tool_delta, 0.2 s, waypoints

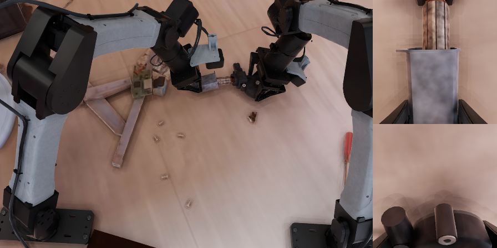R 186 682 484, -32 94 -9, 12 -5 -99, 71. L 30 676 493, 46 89 4, 14 -3 -99, 42. Camera 709, 0 88 48, 100 0 0

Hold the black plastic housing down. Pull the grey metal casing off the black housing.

R494496488503498499459 L496500480501503503458
